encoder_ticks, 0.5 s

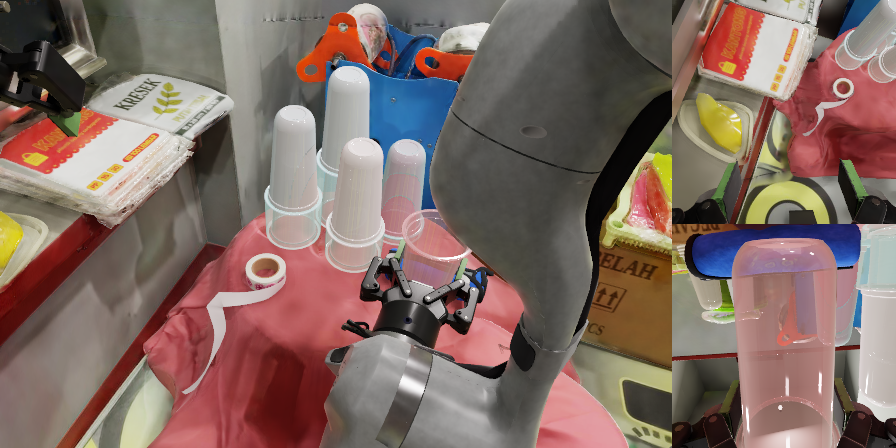R joints -2 30 45 -158 -123 71 -7, 446 -125 134, 94 -35 1, 35 93 4, 78. L joints 5 -63 5 -160 0 125 9, 349 296 392, 49 -1 -87, -1 -100 1, 87. Camera -72 22 668, 73 -2 -68, 0 -100 3
2020,2395,2560,247,652,2852,1965,78,2101,1328,2108,226,2049,3474,2155,87

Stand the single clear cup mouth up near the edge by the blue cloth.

2061,2450,2505,274,626,2832,1960,78,2101,1328,2108,226,2049,3474,2155,87
